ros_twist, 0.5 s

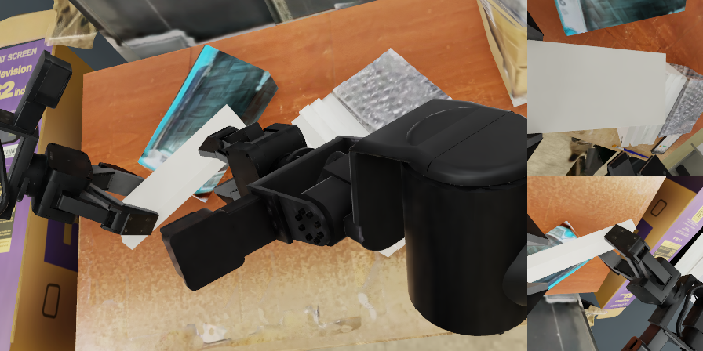R 339 -37 203, 44 69 -58, 75 7 66, 36. L 339 80 138, -16 -65 -75, -71 -45 54, 84. Camera 106 -225 739, 36 25 -90, -8 -95 -29

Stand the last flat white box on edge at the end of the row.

right_twist: {linear: {x: -0.014, y: 0.028, z: 0.034}, angular: {x: -0.16, y: -0.25, z: 0.51}}
right_gripper: {position: 0.037}
left_twist: {linear: {x: 0.064, y: -0.063, z: 0.033}, angular: {x: -0.29, y: 0.18, z: -0.46}}
left_gripper: {position: 0.069}
